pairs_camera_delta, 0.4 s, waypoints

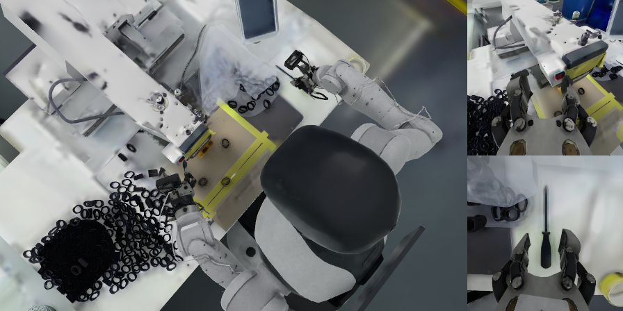R 255 -314 1339, -41 -20 89, 64 -76 12, 59. L -192 39 1074, -34 -84 42, 94 -35 6, 60. Camera 1313, 0 -16 -99

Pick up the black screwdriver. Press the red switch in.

R: position x=-1 y=+3 z=+19 rotation rx=-0.3 ry=+0.4 rz=-0.1 grip=-1 | L: position x=-4 y=-5 z=+4 rotation rx=+0.1 ry=-0.1 rz=+0.0 grip=-1
